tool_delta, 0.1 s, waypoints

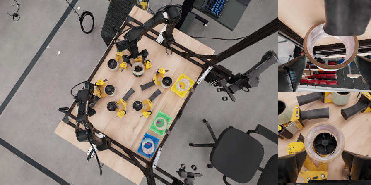R -10 984 282, 16 78 -60, -96 -2 -28, 77. L -413 1017 -48, -55 70 -46, 65 1 -76, 79. Camera 1090, 0 100 8, 100 0 0

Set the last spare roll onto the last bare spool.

R493501512500501500461 L500500500500501500460
